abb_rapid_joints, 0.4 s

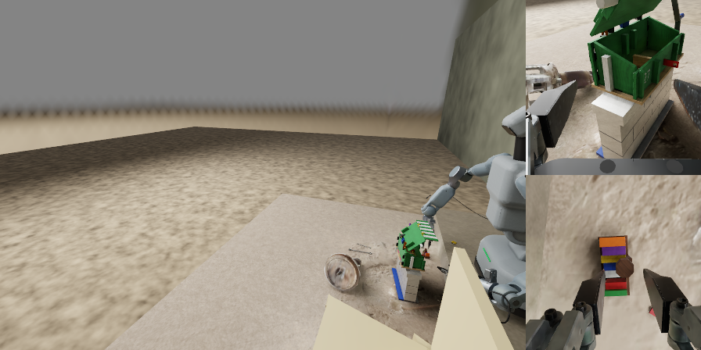R joints -19 36 -78 56 7 18 -30, 289 -410 81, -6 25 -97, 98 20 -1, 34. L joints 98 -64 -50 -81 -28 -33 66, 288 286 342, 69 -71 -16, -72 -69 -6, 79. Camera 602 1836 1219, 44 -86 -28, -89 -45 0
T_ROB_R: MoveAbsJ [-18.7,36.4,-77.7,56.0,6.8,17.6,-30.0], vmax, fine, tool0;
T_ROB_R: g_MoveTo 34.3;
T_ROB_L: MoveAbsJ [98.3,-64.4,-50.5,-81.1,-27.7,-33.0,66.1], vmax, fine, tool0;
T_ROB_L: g_MoveTo 79.4;

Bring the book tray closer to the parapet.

T_ROB_R: MoveAbsJ [-19.8,38.2,-77.6,53.5,7.1,18.1,-29.2], vmax, fine, tool0;
T_ROB_R: g_MoveTo 33.9;
T_ROB_L: g_MoveTo 79.6;
